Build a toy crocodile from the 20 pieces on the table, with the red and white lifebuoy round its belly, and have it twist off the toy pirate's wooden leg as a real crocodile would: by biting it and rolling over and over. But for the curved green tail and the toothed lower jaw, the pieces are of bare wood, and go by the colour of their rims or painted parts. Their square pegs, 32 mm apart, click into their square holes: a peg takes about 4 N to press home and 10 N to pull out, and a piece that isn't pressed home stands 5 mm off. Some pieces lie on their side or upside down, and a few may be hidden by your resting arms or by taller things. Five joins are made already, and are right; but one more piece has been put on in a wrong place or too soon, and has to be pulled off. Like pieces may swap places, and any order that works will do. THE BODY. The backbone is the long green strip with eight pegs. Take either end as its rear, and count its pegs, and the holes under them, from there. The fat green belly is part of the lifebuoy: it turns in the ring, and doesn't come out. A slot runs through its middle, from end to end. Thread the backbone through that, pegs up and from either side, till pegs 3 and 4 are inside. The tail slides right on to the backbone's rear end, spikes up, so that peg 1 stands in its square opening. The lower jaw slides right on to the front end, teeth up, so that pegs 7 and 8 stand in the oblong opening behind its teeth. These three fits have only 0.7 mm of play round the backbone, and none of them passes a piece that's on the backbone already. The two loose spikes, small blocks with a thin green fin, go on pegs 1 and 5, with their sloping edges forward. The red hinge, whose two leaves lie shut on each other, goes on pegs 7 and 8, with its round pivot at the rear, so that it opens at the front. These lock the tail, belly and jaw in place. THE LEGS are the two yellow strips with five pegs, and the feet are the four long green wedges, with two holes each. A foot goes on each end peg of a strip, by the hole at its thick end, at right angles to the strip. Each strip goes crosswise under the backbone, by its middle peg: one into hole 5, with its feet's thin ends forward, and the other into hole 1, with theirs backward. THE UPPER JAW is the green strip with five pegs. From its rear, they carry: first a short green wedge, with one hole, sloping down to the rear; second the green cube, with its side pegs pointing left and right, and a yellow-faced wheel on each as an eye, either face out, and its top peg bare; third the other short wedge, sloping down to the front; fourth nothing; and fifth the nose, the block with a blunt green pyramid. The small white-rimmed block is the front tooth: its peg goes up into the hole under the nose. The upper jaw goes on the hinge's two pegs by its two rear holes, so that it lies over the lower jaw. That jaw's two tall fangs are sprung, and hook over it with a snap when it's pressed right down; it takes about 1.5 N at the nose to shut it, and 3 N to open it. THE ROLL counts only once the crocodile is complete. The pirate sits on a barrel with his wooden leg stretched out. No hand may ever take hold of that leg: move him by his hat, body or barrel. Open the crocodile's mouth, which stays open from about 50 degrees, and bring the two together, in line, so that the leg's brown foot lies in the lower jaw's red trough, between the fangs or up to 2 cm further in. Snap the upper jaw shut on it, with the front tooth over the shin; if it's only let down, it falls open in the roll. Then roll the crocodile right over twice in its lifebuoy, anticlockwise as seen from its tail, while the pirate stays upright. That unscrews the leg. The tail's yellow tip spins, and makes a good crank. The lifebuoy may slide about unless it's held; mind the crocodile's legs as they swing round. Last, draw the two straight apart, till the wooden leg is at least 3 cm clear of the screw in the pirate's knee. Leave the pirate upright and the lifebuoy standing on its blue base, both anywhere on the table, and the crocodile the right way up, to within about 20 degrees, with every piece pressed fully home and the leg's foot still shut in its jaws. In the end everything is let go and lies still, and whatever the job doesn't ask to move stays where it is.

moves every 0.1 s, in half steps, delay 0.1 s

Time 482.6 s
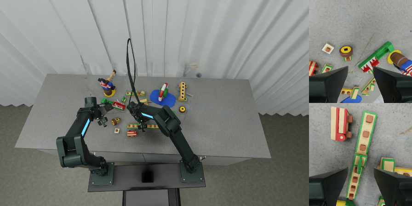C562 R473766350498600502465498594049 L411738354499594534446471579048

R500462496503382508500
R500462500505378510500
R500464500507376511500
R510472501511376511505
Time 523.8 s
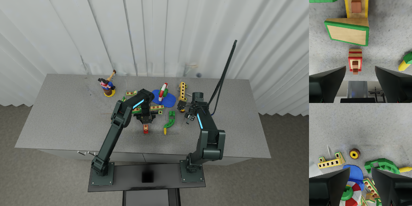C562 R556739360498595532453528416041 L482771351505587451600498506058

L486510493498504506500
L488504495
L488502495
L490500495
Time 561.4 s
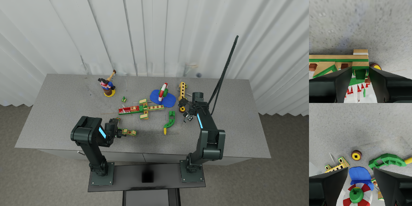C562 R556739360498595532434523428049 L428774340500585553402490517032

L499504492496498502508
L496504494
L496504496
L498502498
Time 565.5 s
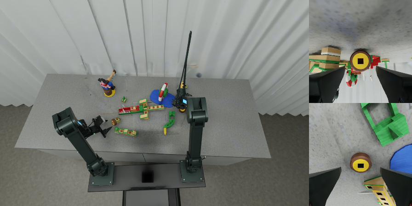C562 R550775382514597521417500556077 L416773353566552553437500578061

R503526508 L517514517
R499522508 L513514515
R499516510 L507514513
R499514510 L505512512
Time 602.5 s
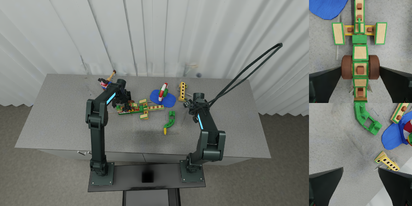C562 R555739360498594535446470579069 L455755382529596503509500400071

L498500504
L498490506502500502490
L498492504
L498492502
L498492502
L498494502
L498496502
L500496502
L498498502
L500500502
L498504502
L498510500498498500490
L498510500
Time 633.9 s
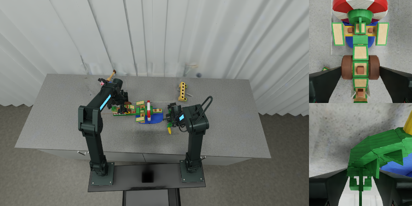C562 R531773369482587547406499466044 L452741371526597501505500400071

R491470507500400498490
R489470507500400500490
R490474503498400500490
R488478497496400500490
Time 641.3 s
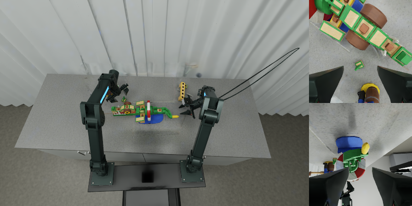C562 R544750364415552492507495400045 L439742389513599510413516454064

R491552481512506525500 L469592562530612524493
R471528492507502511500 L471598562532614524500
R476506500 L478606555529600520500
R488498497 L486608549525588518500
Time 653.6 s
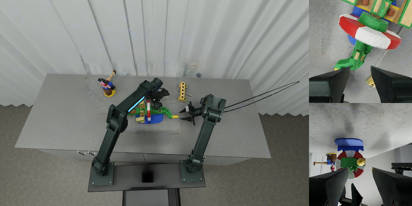C562 R541757361409542496504501400045 L500737373521598504448508585040

L452438497483394517500
L438448495483394517500
L430454495483394517500
L436502497485400519500
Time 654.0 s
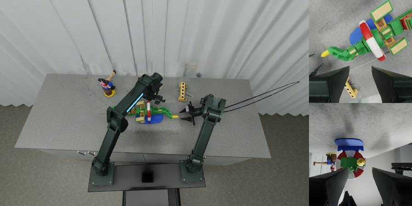C562 R541757361409542496504501400045 L493725372510599504407508537043

L448550496485406517500
L470564500491442513500
L487544509502474506500
L495518512506492502500
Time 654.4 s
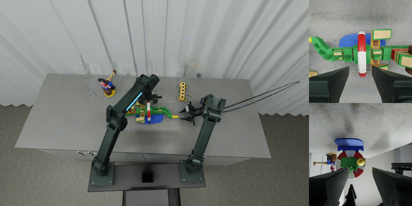C562 R541757361409542496504501400045 L487734370502600497400502497043

L493502510506498502500
L493492508506498502500
L492494505504498504500
L492496505
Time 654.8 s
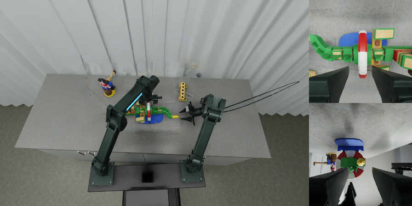C562 R541757361409542496504501400045 L488735371503600498400503496043

L492496505
L494498504
L494498502
L496498502
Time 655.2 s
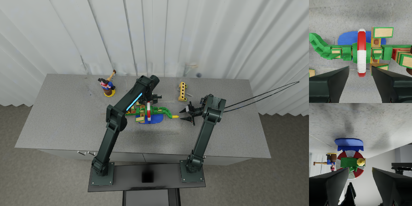C562 R541757361409542496504501400045 L487735371501600500400501496043

hold
hold
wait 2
R488506499 L500512500
R480512499 L500524500
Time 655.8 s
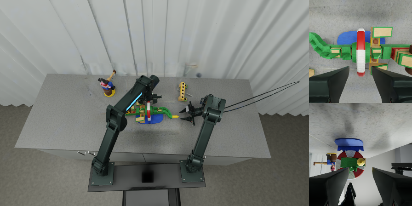C562 R541758361409542496504500400045 L487735371501600499400501496043

R472514500 L502530502
R472510504 L504526504
R475506506 L502522504
R481504509 L502520502
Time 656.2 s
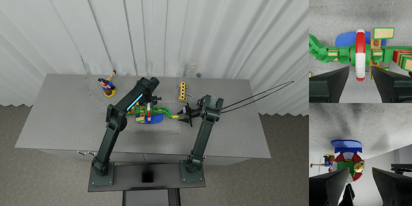C562 R536761360410543495505500400045 L486740371500600499400500496043

R483504507 L502514502
R483502507 L502514502
R483502507 L502514502
R485500507 L502510502
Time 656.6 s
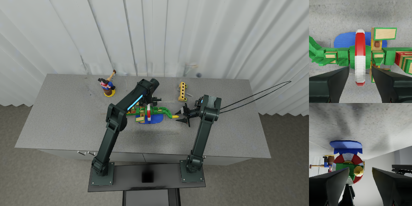C562 R533762360410543495505500400045 L486743371500600499400500496043

R490500505 L502506502
R492498505 L502506502
R496496506502502502461 L502504502502502498463
R496496506502500502461 L500502500502502500463
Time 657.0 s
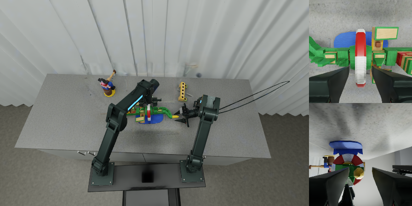C562 R532763360410543495505500400038 L487744371501600499400501496037

R498496506502500502475 L500500500502500500476
R498496502502500500489 L502496502502500498487
R498496502500502502489 L502496502502500498487
R498498502500502502489 L502496502502500500487
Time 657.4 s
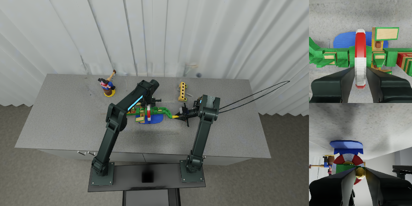C562 R532762361410543496505501400018 L486745371501600499400501496020

R498498502 L502496502
R498498502
R498498502
R498498502
R498498502
R498498502
R498498502
R498498502
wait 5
R500488502 L500502500498500500490
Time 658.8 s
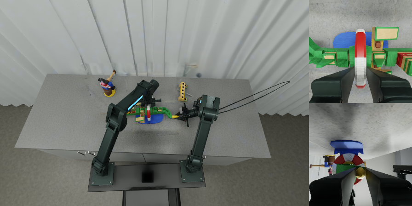C562 R531762361410543496505501400018 L486745371500600500400500496020

R502480500 L498506498
R502468500 L498506496
R502462502 L500506496
R503456510 L500506496
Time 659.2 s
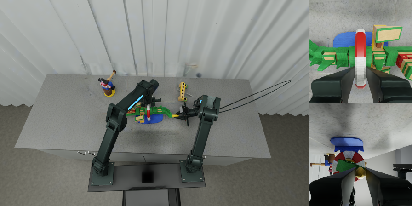C562 R531758361409542497504501400018 L486745371500600500400500495020

R503454516 L500506496
R502458524 L500506496
R502462528 L500506496
R502472532 L500506496
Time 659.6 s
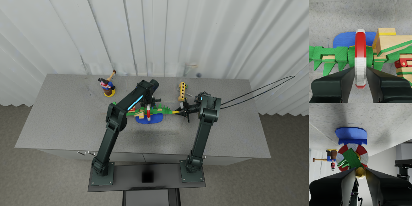C562 R531750367409541497504502400018 L486745372500600500400500495020

R501478536 L500506496
R501490538 L500504496
R501496540 L500504498
R501504542 L502504498
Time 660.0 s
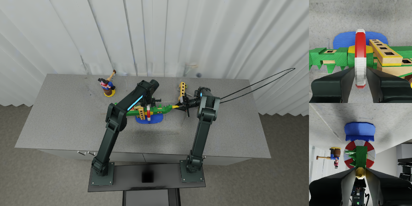C562 R531747375409542497505502400018 L486745371500600500400500496020

R501510542 L500504498
R501520540 L500504498
R503526538 L500504498
R504520524
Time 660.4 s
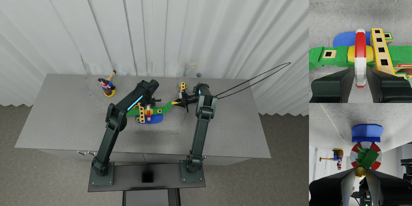C562 R531750383409542496505501400018 L486745371500600500400500496020

R503522516
R503524516
R503526516
R503522512
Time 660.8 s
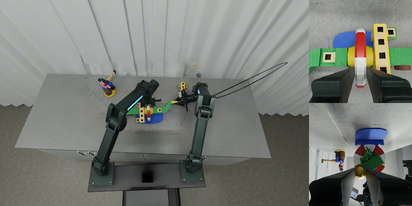C562 R531753385409542496505500400018 L486745371500600500400500496020

R503520508
R503522508
R502524506
R502522506
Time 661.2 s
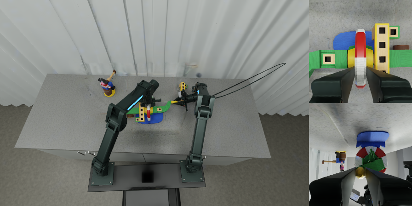C562 R530755387409542496505501400018 L486745371500600500400500496020

R502520504
R502520502
R502516502
R502514502
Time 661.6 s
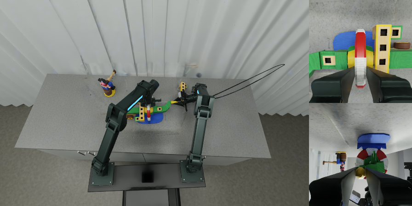C562 R530757387409541497504501400018 L486745371500600500400500496020

R502512500
R502510500
R502510500
R502510500
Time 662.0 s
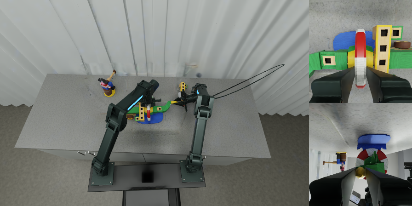C562 R530757387409541496504501400018 L486745371500600500400500496020

R502508500
R502506500
R502504500
R502504500
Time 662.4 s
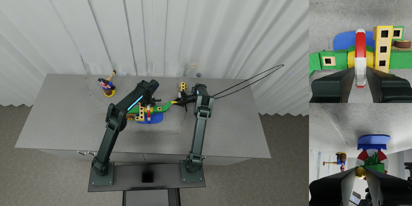C562 R530758387409541497504500400018 L486745371500600500400500496020

R502504498
R502504498
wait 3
R502502498502498498527 L500500500
R502502498502498498527 L500498500
R502502498500498498520 L500498500500500500520
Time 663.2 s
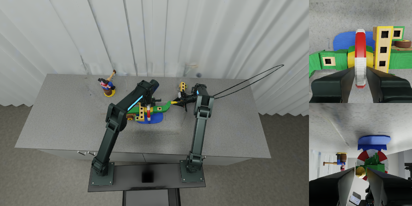C562 R530758388409542497504501400040 L486745371500600500400500496020

L500498500500500500520
L500498502502500500516
L495490508
L493488508
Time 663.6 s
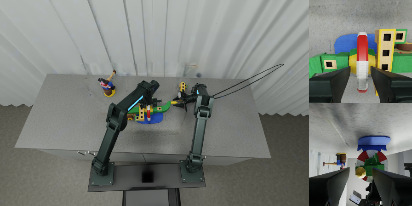C562 R531759387409542496505500400043 L487747370501600497400501496039

L493488508
L495490508
R516492501 L498496506
R532484500
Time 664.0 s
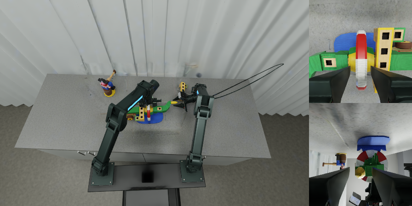C562 R531758387410542496505500400043 L487745371501600499400501496039

R562464509479512484500 L498486502
R579446514456524471500 L500472502
R567448537439542459507 L492442499
R548454554433554455507 L486420495
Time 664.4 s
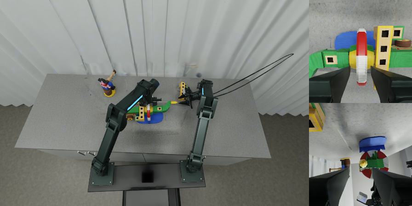C562 R544751391417555497491482402046 L487741372501600500400501496039

R535480565435568455507 L445422484
R533500565437578457500 L408434475
R539518567445590460500 L380458473
R539518571455596463500 L376474473
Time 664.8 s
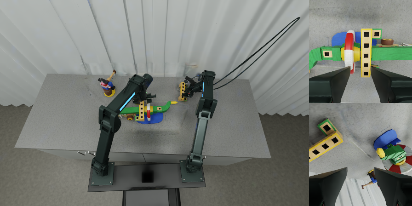C562 R550749403437577505444458429053 L472727368500600500400500494039

R538522577466604469505 L387486476
R538526581478608474505 L397486478
R531552572487606481500 L429490485
R521564570497600484500 L455494491
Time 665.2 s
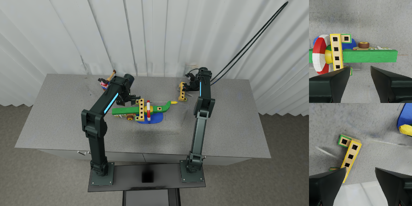C562 R556757413461590519408463486057 L451724364500600500400500494039

R506552559505566490500 L484498495
R499534548508534495500
R500510532508512499500 L506500498
R505504518506504498500 L506500498
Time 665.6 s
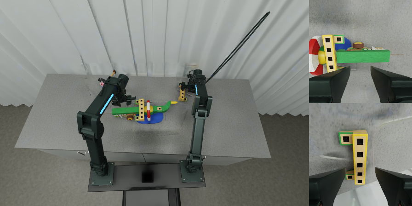C562 R556766419471592527406467512057 L448724364500600500400500495039

R505496514506502498500 L506500498
R503494514506502498500 L504500498
R505494514506502498500
R505494514506502498500
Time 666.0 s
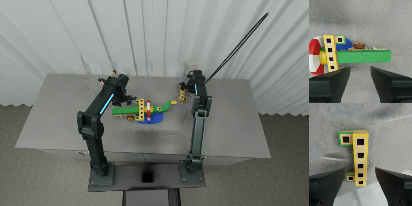C562 R556766419471592528406467512057 L449724364501600500400501496039

R503496510
R504498506
hold
hold
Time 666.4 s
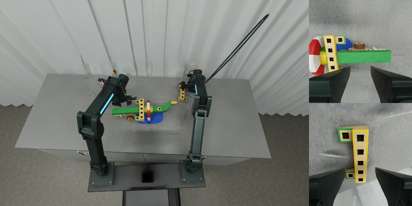C562 R556765421472591530406467512057 L449724364501600500400501496039

hold
R498510504
R493520510502498500500
R489530509
R487530507
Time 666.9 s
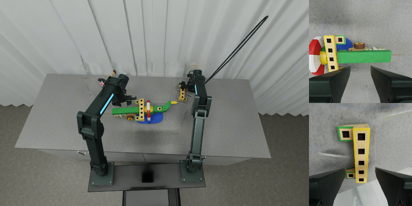C562 R556768422472591531406467512057 L449724364501600500400501496039

R487522507
R491516507
R491514507
R492516505
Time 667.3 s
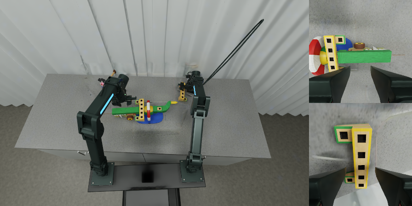C562 R555772423472591531406467511057 L449724364501600500400501496039

R492516503
R492512503
R494508504
R494506502
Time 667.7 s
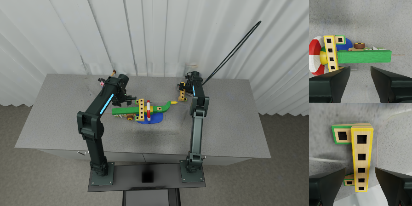C562 R554774424472591531406467511057 L449724364501600500400501496039

R496504500498500500460
R496504500498500500460
R496504498498500500472
R494506496498498500486
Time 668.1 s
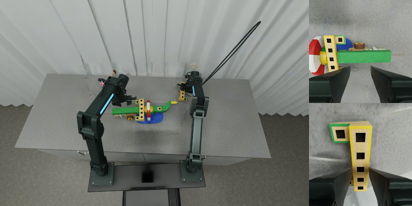C562 R554774424472591531406467511031 L449724364501600500400501496039

R496504496498500500485
R496504496498500500485
R496504496
R496504496
R496504496
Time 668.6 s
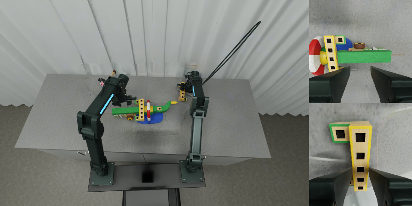C562 R554774424472591531406467512031 L449724364501600500400501496039

R496504496
R498504496
R500504496
hold
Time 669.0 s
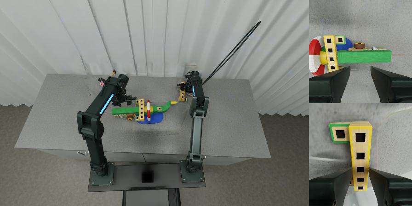C562 R554774424472591531406467512031 L449724364501600500400501496039

hold
R500494500
R500488500
R498454498
R498420498
R491384491504498498490
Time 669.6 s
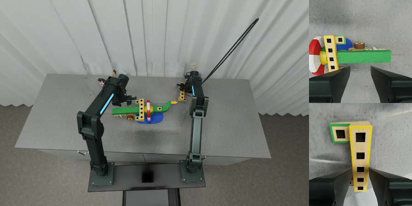C562 R553772422472592527406468513031 L449724364501600500400501496039

R484358493510498495490
R473358482511496491490
R468370472509494489490
R459386457505494486490
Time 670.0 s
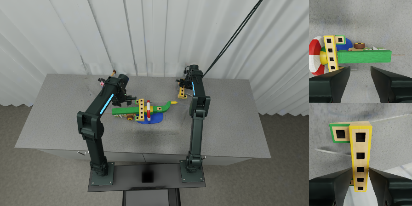C562 R547749416476593527404473509031 L449724364501600500400501496039

R451392450505492484490
R451414452507494486490
R455434457507496488490
R461446461507498490490
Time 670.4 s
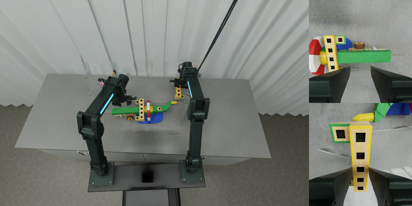C562 R537735405483595525402481504031 L449724364501600500400501496039

R477458482509498493490
R473460482510498495490
R468462472509498491490
R455458461509496491490
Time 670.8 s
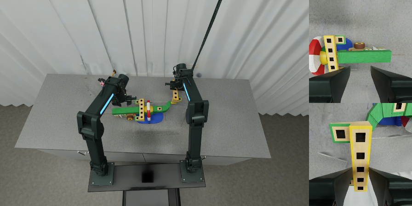C562 R532732398487596524401487502031 L449724364501600500400501496039

R467460480510498495490
R469468480510500495490
R468472472509500493490
R453468460509498493490
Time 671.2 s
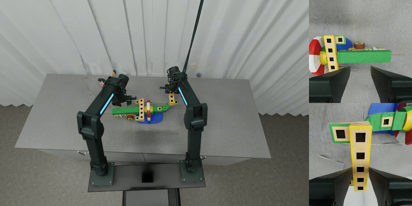C562 R524729390492597524400492498031 L449724364501600500400501496039

R463468479510498497490
R471476480510502497490
R466482471508502495490
R451482460508500495490
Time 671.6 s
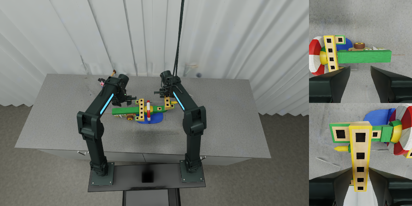C562 R516728382496597524400497496031 L449724364501600500400501496039

R463480479510500499490
R477502488510502501490
R479524490510504499490
R469534486508502501490
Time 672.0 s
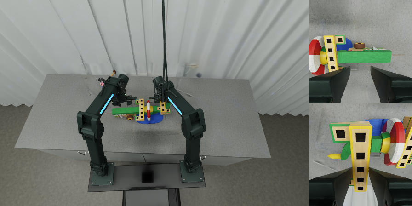C562 R509732373499597523400501493031 L449724364501600500400501496039

R478512500510502503490
R493510516512504503490
R502516522512504503490
R503520520510504503490
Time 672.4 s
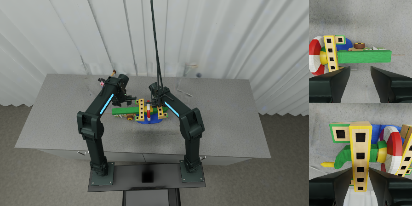C562 R506739371499597524400501493031 L449724364501600500400501496039

R501514520508502505490
R500506522510502505490
R501502520508502503490
R499500518508502503490
